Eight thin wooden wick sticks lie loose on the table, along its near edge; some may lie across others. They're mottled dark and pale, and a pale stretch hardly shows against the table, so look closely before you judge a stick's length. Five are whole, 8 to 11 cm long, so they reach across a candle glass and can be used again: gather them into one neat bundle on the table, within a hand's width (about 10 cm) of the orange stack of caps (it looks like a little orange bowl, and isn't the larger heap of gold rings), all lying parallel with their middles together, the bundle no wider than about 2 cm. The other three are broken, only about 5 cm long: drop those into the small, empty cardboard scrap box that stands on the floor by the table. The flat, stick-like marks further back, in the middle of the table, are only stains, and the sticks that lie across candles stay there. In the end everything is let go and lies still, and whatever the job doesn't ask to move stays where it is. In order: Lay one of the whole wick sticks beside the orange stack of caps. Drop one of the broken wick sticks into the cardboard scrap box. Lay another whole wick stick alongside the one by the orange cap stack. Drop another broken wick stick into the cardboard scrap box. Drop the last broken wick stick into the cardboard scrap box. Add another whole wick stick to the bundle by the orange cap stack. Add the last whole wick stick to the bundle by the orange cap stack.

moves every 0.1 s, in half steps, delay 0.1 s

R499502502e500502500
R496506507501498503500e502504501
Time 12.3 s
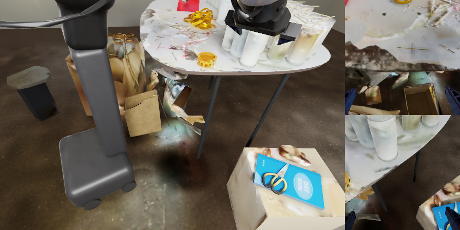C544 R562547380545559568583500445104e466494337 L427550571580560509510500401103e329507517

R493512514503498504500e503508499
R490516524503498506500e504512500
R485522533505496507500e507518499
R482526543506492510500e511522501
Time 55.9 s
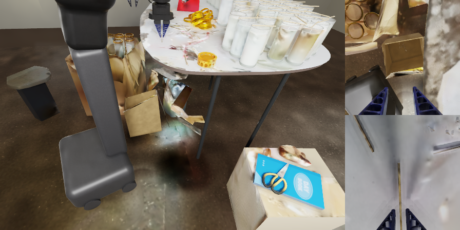C544 R488596499499600509600500507014e507500440 L441581580499599514600500506030e380489565

R498508499
R500508500
R500506500
hold
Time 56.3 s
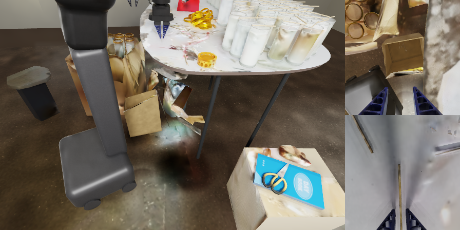C544 R488597499499600509600500507014e507501441 L441581580499599514600500506030e380489565

hold
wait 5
R499502497500500500486
R499502497500500500486
R499502497500500500495
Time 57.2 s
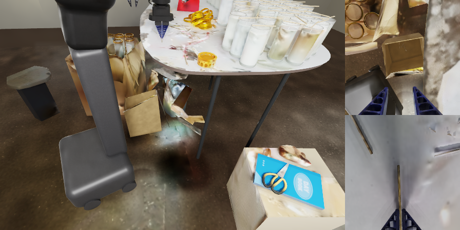C544 R488597499499600509600500507003e507501441 L441581580499599514600500506030e380489565

hold
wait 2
R499490497
R501476498
R512462502
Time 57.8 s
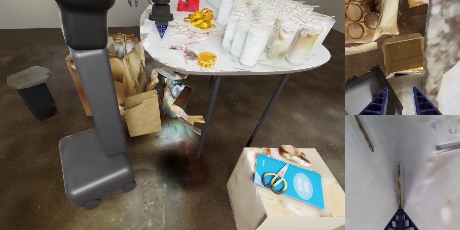C544 R488596499499600508600500507001e507500440 L441581580499599514600500506030e380489565

R524454506
R518470505
R507486504
hold
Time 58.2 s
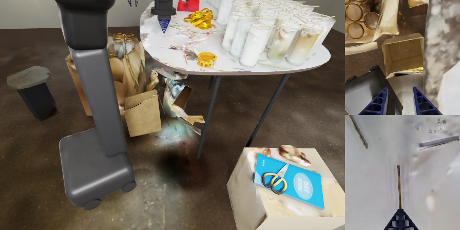C544 R491590499499600509600500507001e508497439 L441581580499599514600500506030e380489565

hold
hold
hold
hold
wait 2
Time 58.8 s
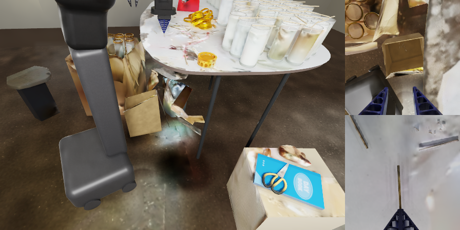C544 R491590499499600509600500507001e508496437 L441581580499599514600500506030e380489565

hold
R517488468
R531476435
R546482402
R551492385
R557502374
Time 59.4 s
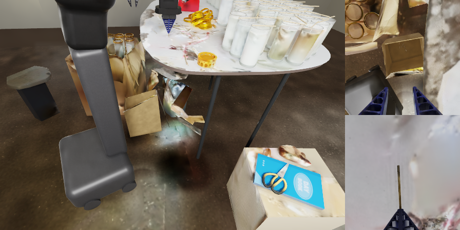C544 R499586485500600509600500507001e513493424 L441581580499599514600500506030e380489565

R556506376
R556510376
R556510376
R551518385
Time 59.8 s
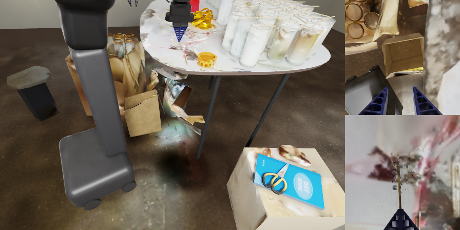C544 R511586460500600509600500508001e516490398 L441581580499599514600500506030e380489565

R545524395
R527540431
R513552462
R504538484
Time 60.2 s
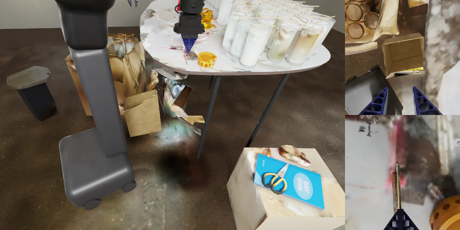C544 R519592442500600509600499507001e513491382 L441581580499599514600500506030e380489565

R501520494
R500508500
R498506499
hold
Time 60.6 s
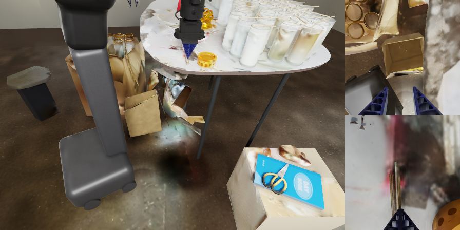C544 R519595441500600509600500507001e513493382 L441581580499599514600500506030e380489565

hold
hold
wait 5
R503500499500502500514
R503500499500502500509
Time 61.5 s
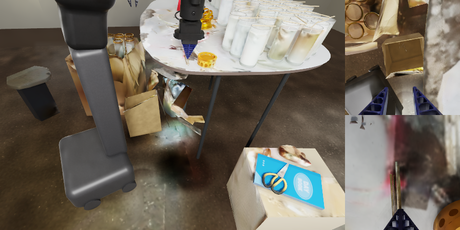C544 R519596441499600509600500507003e514493382 L441581580499599514600500506030e380489565

R500500500500500500506
hold
R494470512
R487440525502498501500
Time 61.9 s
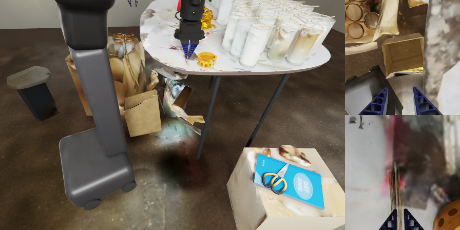C544 R519595441499600508600500507010e514492383 L441581580499599514600500506030e380489565

R470444570507490499500
R453466599507484499500
R438484614508480502505
R445492615509482500505
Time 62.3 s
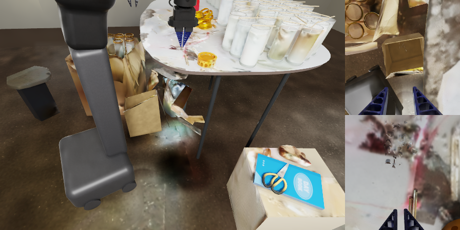C544 R511587456498599512599501514011e515490392 L441581580499599514600500506030e380489565

R443496615509484500500
R444494617509482500500
R444494617509482500500
R444496617510484503500
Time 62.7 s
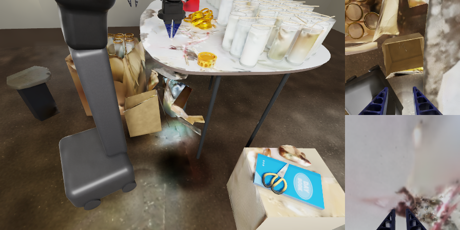C544 R499587479495598517596500527014e516493412 L441581580499599514600500506030e380489565

R442496616510484503500
R444496617508484502500
R444500613508484502500
R448506608508484502500
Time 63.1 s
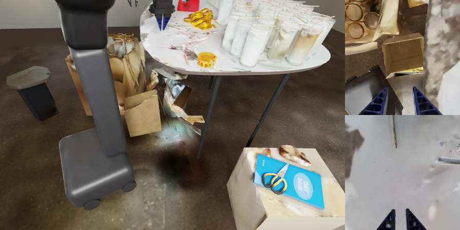C544 R487587502491597521592500538014e511497431 L441581580499599514600500506030e380489565

R456512590505488503500
R466516575505492503500
R484510539
R496502512
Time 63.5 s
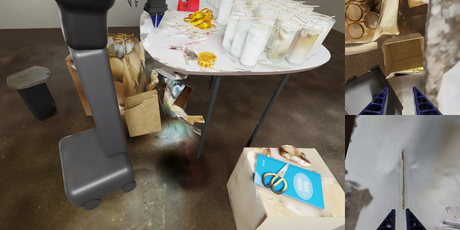C544 R478590518487596524589500546014e504501445 L441581580499599514600500506030e380489565

hold
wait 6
R495512513
R490522528
R487528525500502500500
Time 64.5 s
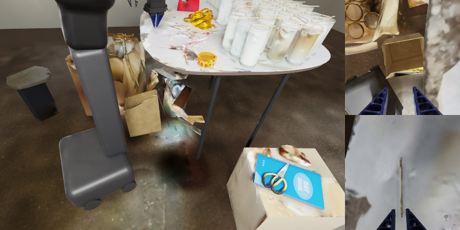C544 R477591521487596525589500546014e503503447 L441581580499599514600500506030e380489565

R495526518
R498522508
R498516504
R498512499
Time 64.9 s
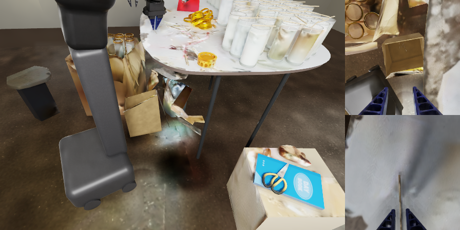C544 R476595524487596525589500545014e500506450 L441581580499599514600500506030e380489565

R498510499
R498510499
R498508499
R498506499
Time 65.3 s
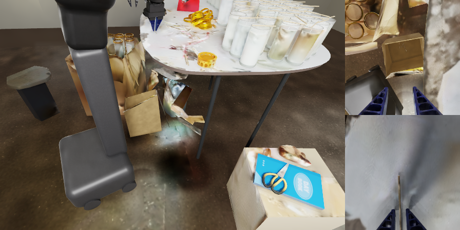C544 R477597524487596525589500545014e500507450 L441581580499599514600500506030e380489565

R497504501
hold
R498502499
R496502498
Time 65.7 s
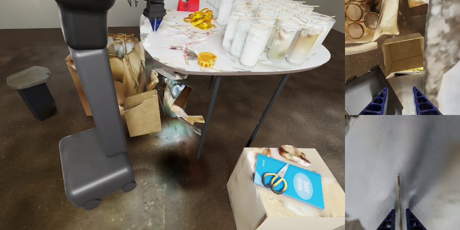C544 R477597524488596525589500545015e500507450 L441581580499599514600500506030e380489565

R496502498
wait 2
R498502499500500500486
R498502499500500500486
R501502498498500499494
hold
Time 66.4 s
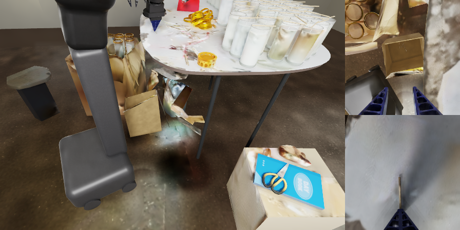C544 R476597524487596525589500545001e500507450 L441581580499599514600500506030e380489565

hold
hold
R499490497
R497478496
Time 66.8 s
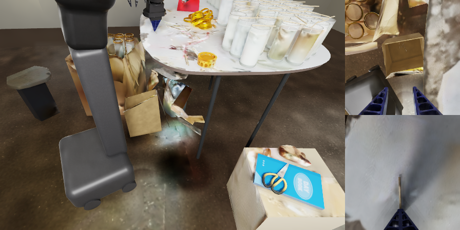C544 R476597524488596525589500545001e500506450 L441581580499599514600500506030e380489565

R488462494
R481454493
R484470496
R496488500
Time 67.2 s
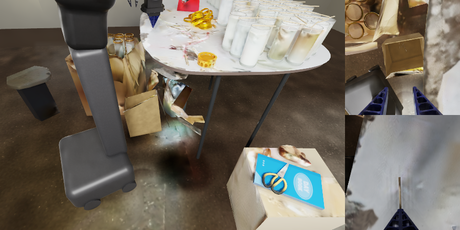C544 R474591523488596524589500545001e501503449 L441581580499599514600500506030e380489565

hold
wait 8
R517488468502506501500
R533476436502512501500
R550482404500514500500
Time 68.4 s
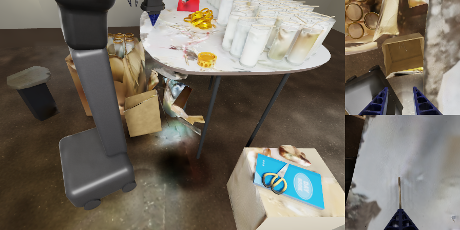C544 R476588518488596526591500542001e504500445 L441581580499599514600500506030e380489565

R552492387498514499500
R559502377498514499500
R557506377500514500500
R557508374499516502500
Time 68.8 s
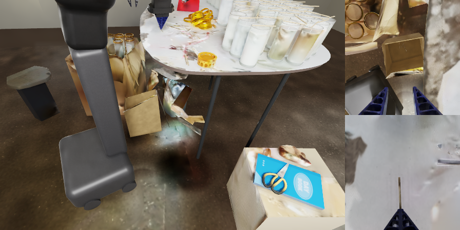C544 R488586496492596527595499531001e514495423 L441581580499599514600500506030e380489565

R556508376499518502500
R556508378499518502500
R556508378499518502500
R556508378500518500500
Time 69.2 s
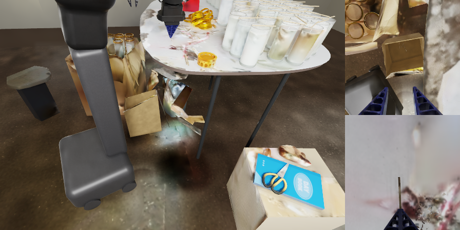C544 R501586471495596528598500518001e516492397 L441581580499599514600500506030e380489565

R556508378500518500500
R552516387497512501500
R549522397499510502500
R531538432499506502500
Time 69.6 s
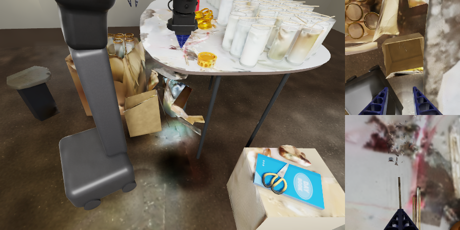C544 R513588448498596528600500509001e510490375 L441581580499599514600500506030e380489565

R516552461
R503538486
R501520494
R500508500
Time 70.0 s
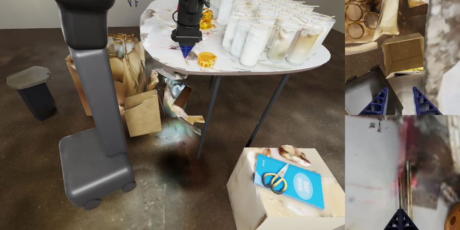C544 R516595441498596528600500507001e508492370 L441581580499599514600500506030e380489565

R499506497
hold
hold
hold
hold
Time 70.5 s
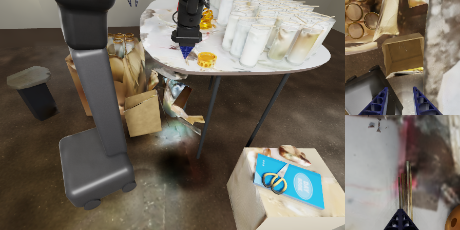C544 R516595441498596528600500507001e508492370 L441581580499599514600500506030e380489565

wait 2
R500500500500500500514
R500500500500500500509
R500500500500500500506
hold
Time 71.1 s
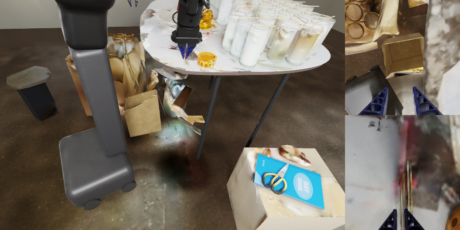C544 R516596441498596528600500507010e508492370 L441581580499599514600500506030e380489565

hold
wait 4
R501460498
R501422494
R506404488502500496530
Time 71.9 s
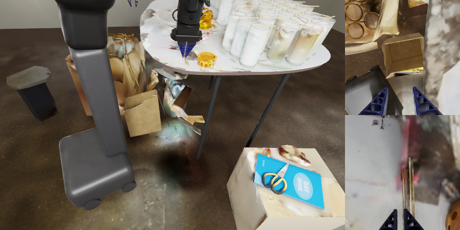C544 R515591440497596527600501506010e506490368 L441581580499599514600500506030e380489565

R505410478501500498530
R503446486501500498519
R504480500
hold
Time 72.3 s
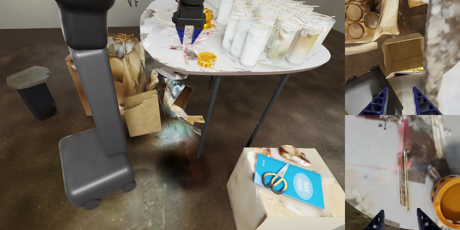C544 R516578437498596527600500506039e501485362 L441581580499599514600500506030e380489565

hold
hold
hold
hold
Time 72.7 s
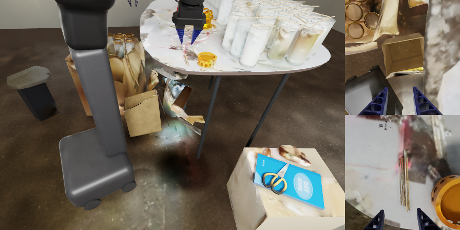C544 R516577437498596527600500506039e501485362 L441581580499599514600500506030e380489565

hold
hold
hold
hold
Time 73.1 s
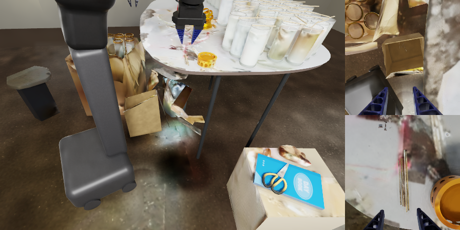C544 R516577437498596527600500506039e501485362 L441581580499599514600500506030e380489565

hold
hold
hold
hold
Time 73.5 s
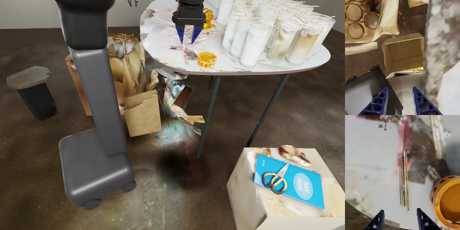C544 R516577437498596527600500506039e501485362 L441581580499599514600500506030e380489565

done
